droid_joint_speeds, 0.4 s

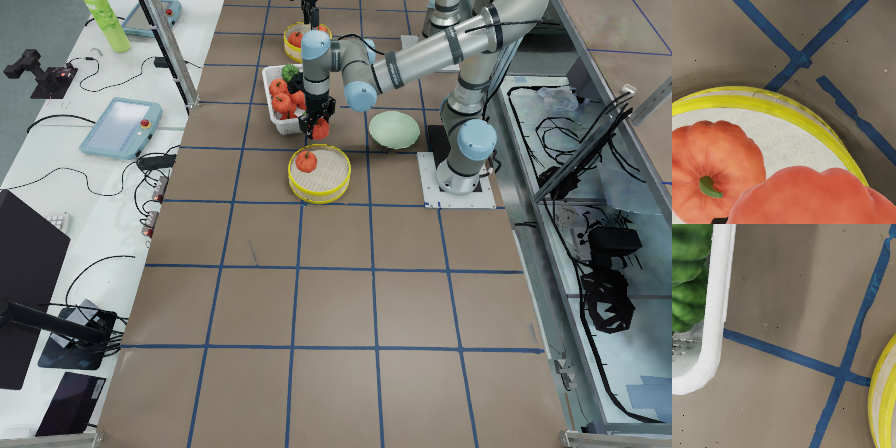R joints 89 -81 101 -111 -85 -21, 546 -224 189, 2 9 -100, 34 -94 -8, 89. L joints -84 -95 -111 -64 91 50, 500 292 159, -1 1 -100, -69 -72 0, 70. Camera 460 1128 1017, -2 -49 -87, -100 -1 3

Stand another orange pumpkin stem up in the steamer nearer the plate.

[0.45, 0.29, -0.42, 0.08, -0.05, 0.51, 0.00, 0.34, 0.11, -0.25, 0.15, 0.01, 0.26, 0.50]
